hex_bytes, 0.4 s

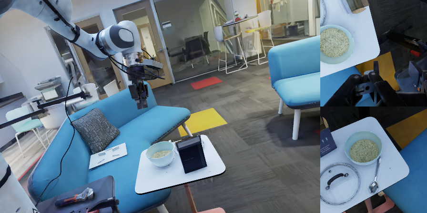R -147 245 774, -7 95 -30, -23 -31 -92, 47. Camera 601, -9 32 94, 96 28 0

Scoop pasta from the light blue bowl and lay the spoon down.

77660C9457B590C5E3732
